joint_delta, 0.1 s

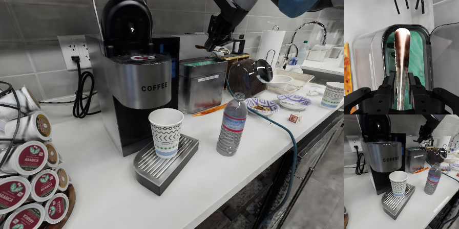R joints -182 -63 71 -133 -83 -86, 808 134 288, 58 11 -81, 82 -10 57, 14. Camera 333 630 357, 72 -50 -48, -56 -83 1

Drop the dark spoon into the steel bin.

R487530472500532507486
